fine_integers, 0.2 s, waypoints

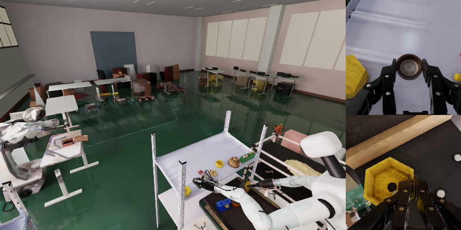R 564 -109 95, 67 53 -53, -25 82 51, 4. L 682 459 356, 89 16 -43, 22 -97 10, 37. Camera -117 1122 1421, 79 -45 -42, -49 -87 0
56368,-10896,9493,-353,22249,7531,374,68176,45889,35627,-25953,-3712,-16624,3706

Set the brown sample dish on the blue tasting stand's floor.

56332,-10910,9464,-399,22277,7528,0,64481,46935,34977,-26111,-1814,-17012,0
